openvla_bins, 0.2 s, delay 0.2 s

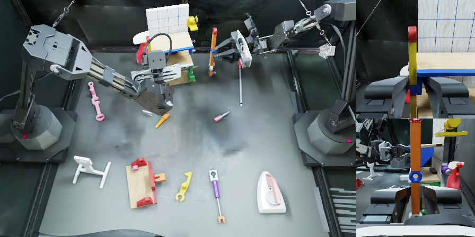R 127 -224 938, -98 17 -9, -19 -81 55, 14. L -88 -210 885, -21 -82 53, 98 -18 11, 17. Camera 810, -1 -54 -84

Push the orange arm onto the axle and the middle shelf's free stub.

128 129 129 128 128 128 0 128 128 128 128 128 128 0
